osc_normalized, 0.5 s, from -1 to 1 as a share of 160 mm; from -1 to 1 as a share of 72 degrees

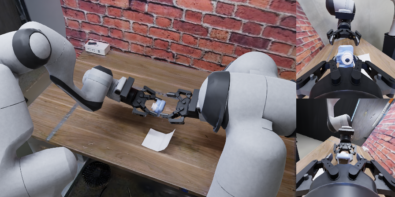R 522 35 188, 8 97 -24, 93 2 36, 85. L 534 74 145, 5 -96 -26, -95 4 -30, 53. Camera -221 -169 981, 67 25 -70, 35 -94 0

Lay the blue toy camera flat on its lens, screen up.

[0.000, 0.016, -0.003, -0.001, 0.000, 0.001, -1.00, 0.005, 0.002, -0.004, 0.006, 0.003, 0.002, 0.68]
